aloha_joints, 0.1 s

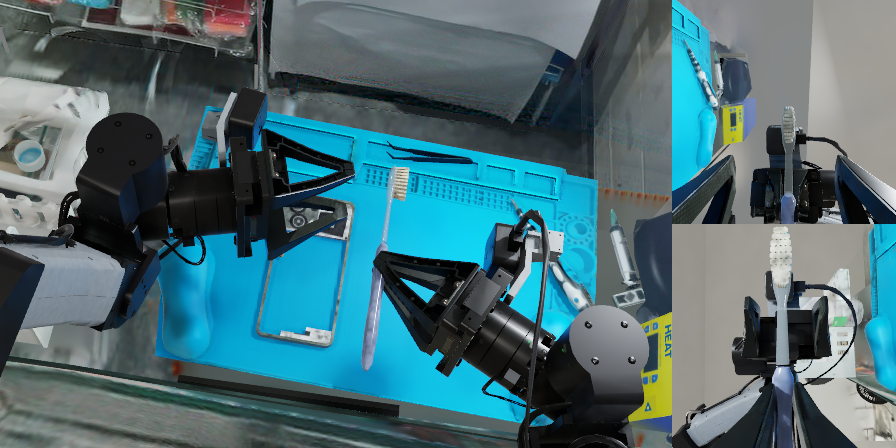R joints 9 92 23 69 -52 90, 325 -63 181, 48 88 -1, -1 0 -100, 13. L joints -16 113 50 62 59 -90, 393 -8 176, 26 -96 -1, 2 0 100, 65. Camera 0 3 852, 47 -2 -88, 12 -99 9
[-0.271, 1.968, 0.871, 1.078, 1.033, -1.571, 0.66, 0.161, 1.611, 0.400, 1.203, -0.905, 1.574, 0.13]

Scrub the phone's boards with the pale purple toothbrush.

[-0.271, 1.968, 0.871, 1.079, 1.033, -1.571, 0.65, 0.161, 1.610, 0.400, 1.203, -0.905, 1.574, 0.00]
